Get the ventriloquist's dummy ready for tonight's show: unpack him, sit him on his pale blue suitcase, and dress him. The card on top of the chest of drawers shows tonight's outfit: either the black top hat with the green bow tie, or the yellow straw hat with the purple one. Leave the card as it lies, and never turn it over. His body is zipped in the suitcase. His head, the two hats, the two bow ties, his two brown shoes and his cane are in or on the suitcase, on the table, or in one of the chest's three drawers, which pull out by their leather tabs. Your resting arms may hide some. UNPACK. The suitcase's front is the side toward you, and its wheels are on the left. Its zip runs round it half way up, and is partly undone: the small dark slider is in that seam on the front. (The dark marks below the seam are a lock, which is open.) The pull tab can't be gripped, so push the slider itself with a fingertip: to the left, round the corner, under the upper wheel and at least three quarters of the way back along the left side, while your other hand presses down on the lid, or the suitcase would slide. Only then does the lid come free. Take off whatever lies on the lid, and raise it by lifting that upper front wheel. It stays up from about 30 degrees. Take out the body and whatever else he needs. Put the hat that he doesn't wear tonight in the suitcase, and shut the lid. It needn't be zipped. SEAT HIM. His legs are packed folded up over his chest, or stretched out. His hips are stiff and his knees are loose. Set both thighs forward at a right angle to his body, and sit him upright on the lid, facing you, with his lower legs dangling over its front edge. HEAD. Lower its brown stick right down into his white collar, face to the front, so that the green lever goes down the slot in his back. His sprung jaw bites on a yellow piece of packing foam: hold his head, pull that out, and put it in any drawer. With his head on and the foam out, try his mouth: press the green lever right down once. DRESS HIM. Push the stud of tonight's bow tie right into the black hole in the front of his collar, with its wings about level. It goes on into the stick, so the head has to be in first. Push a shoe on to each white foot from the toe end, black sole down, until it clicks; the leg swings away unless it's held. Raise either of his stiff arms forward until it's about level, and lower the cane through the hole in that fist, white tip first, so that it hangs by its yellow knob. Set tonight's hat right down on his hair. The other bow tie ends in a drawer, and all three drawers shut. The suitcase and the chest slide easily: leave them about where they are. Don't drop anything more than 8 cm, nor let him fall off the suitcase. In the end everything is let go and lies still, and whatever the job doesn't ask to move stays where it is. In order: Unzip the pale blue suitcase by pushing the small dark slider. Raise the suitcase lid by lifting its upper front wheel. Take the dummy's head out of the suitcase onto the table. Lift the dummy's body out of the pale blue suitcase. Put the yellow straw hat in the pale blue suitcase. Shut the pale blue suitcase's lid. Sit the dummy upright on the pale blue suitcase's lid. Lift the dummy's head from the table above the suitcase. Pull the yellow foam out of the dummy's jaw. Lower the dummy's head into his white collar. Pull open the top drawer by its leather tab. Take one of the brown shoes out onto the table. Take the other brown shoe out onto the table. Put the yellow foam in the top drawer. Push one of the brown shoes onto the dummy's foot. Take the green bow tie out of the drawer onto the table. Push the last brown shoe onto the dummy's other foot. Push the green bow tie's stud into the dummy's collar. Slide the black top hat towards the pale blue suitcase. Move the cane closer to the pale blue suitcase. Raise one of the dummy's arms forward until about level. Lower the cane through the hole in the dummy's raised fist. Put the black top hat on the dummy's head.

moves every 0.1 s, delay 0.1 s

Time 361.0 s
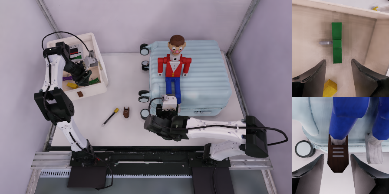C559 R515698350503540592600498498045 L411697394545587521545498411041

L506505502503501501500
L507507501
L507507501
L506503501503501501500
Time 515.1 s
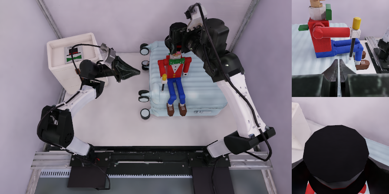C559 R524620391456514589590499545084 L485652375598482501501499400000

R517496465 L491461499501492491500
R519503459 L490456498502492491500
R520511459497500498500 L490455499502492490500
R520519459495500498500 L490457500501492490500
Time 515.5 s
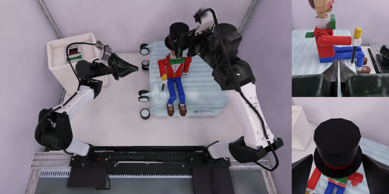C559 R528615381456509589590499545084 L483645375597477506506499400000

R519522461494500497500 L490460500500492491500
R514522471494500497500 L492467499500493492500
R513521475494500497500 L493469499500494493500
R511522479494500497500 L494473499499495493500
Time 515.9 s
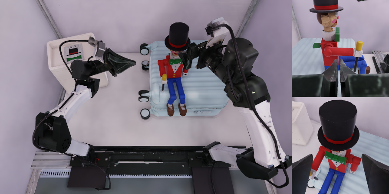C559 R534616368456508589590499545084 L481636375595470511512501401000

R509524481494500497500 L494476500498495494500
R508522482494500497500 L494478500498495494500
R506518486495500497500 L494480499498496495500
R504516492495500497500 L494479499499496495500
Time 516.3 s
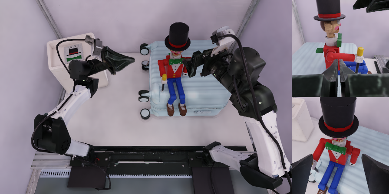C559 R537618362456509589590499545084 L481632375593467514515501401000

R501516498495500497500 L494480500498496496500
R500517501494500497500 L494480500498496496500
R499517501494500497500 L494479499498496495500
R499516501494500497500 L494480499498496495500
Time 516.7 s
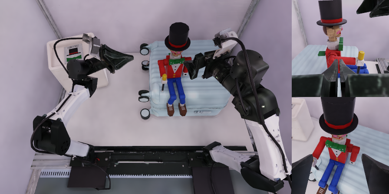C559 R538618361456509589590499545084 L480629375593465515516501401000

R499515501495500497500 L495481499498496495500
R499514501495500498500 L495484499498497496500
R499510502496500498500 L496486499498497497500
R500505501 L497488499498498497500
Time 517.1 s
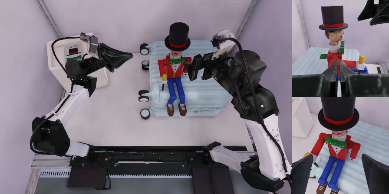C559 R538622361456514589590499545084 L479627375591463517518501402000

L497489499498498498500
R500498500 L497490498498498498500
R501496499 L497490498498498498500
R501495499 L497491498
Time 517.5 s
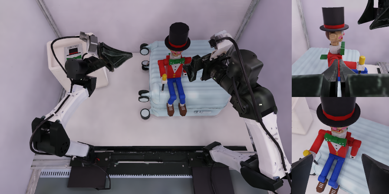C559 R537623362456516588590499545084 L479626375591463518519500402000

R501495499 L498494499
R500495499
R500495499 L500502502
R500495499 L500502501
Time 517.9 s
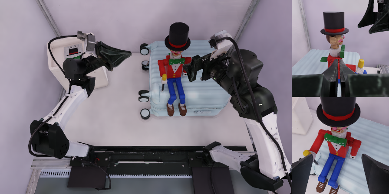C559 R537623362456516588590499545084 L478624375590462519520499402000

R501496499 L501502501
R500497499
hold
hold
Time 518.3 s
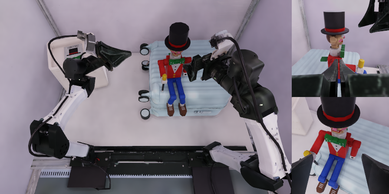C559 R537623362456515589590499545084 L478624375590462520521498402000

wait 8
L500501500500500500540
L500501500500500500540
L500501500501500500540
L500501500501500500540
L500501500501500500540
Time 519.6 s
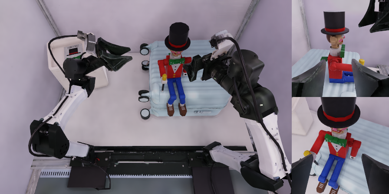C559 R537623361456515589589499545084 L478624375590462520521498402049

L500501500501500500529
L500500499501500500508
hold
hold
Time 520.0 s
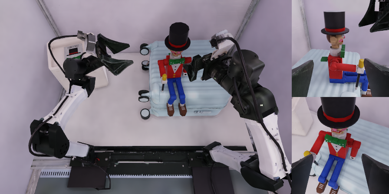C559 R537622361456514589590499544084 L478624375590462519521499402085

hold
hold
hold
hold
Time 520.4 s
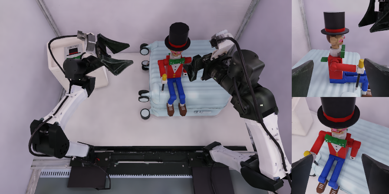C559 R537622361456514589590499544084 L478624375590461519521499402085

hold
hold
hold
hold
